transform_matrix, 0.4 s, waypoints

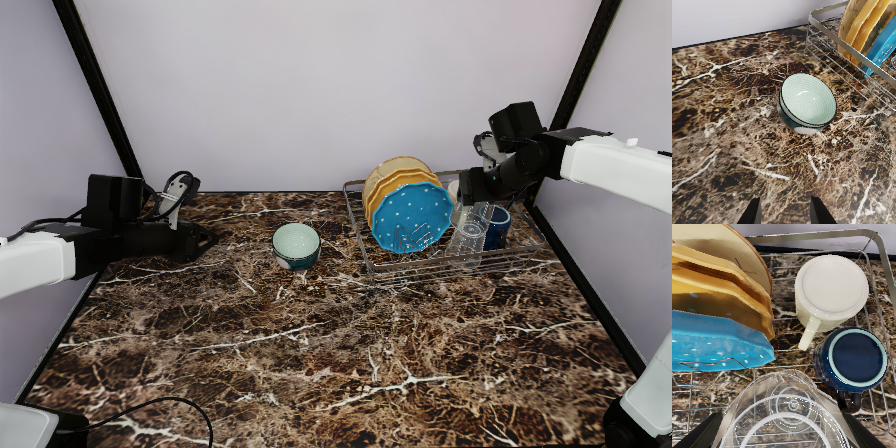R 446 -282 207, 62 7 -78, 9 -100 -2, 72. L 348 256 184, 64 -53 -55, -52 -83 19, 31. Camera -179 20 667, 76 -1 -65, -1 -100 0
right matrix: 0.777 0.094 0.622 0.446 0.063 -0.995 0.071 -0.282 0.626 -0.016 -0.780 0.207; gripper: 0.072
left matrix: 0.561 -0.521 0.644 0.348 -0.166 -0.832 -0.529 0.256 0.811 0.190 -0.553 0.184; gripper: 0.031

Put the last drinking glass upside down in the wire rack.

right matrix: 0.775 0.086 0.626 0.447 0.065 -0.996 0.057 -0.289 0.628 -0.003 -0.778 0.209; gripper: 0.031
left matrix: 0.555 -0.521 0.648 0.348 -0.163 -0.832 -0.530 0.256 0.816 0.188 -0.547 0.184; gripper: 0.032
